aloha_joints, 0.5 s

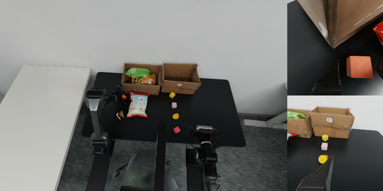R joints 1 0 1 2 24 -6, 174 -291 210, 94 3 -35, 5 -100 6, 100. L joints 8 122 -47 67 -28 -31, 402 246 25, 51 -37 -78, -57 -82 2, 72. Camera -187 44 1110, 50 3 -86, 11 -99 2
[0.147, 2.133, -0.823, 1.172, -0.492, -0.540, 0.72, 0.014, -0.002, 0.010, 0.030, 0.422, -0.101, 1.00]

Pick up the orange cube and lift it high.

[0.144, 2.142, -0.825, 1.147, -0.492, -0.524, 0.00, 0.014, -0.002, 0.010, 0.030, 0.422, -0.101, 1.00]
